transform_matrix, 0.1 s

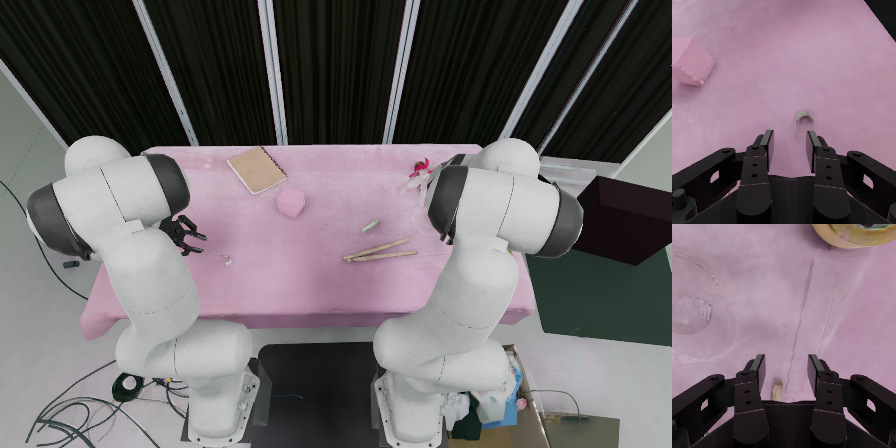R 441 -400 94, -8 16 -98, -96 -27 3, 39. L 381 381 105, 11 -66 -74, -95 16 -28, 30. Camera -199 -41 1104, 55 0 -83, 2 -100 1
right matrix: 0.265 -0.961 -0.076 0.441 -0.949 -0.274 0.158 -0.400 -0.173 0.030 -0.985 0.094; gripper: 0.039
left matrix: -0.303 -0.947 0.112 0.381 -0.731 0.155 -0.665 0.381 0.612 -0.283 -0.739 0.105; gripper: 0.030

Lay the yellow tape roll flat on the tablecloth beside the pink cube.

right matrix: 0.193 -0.980 -0.047 0.412 -0.975 -0.197 0.103 -0.457 -0.110 0.026 -0.994 0.096
left matrix: -0.302 -0.947 0.110 0.381 -0.730 0.156 -0.665 0.381 0.613 -0.281 -0.738 0.105
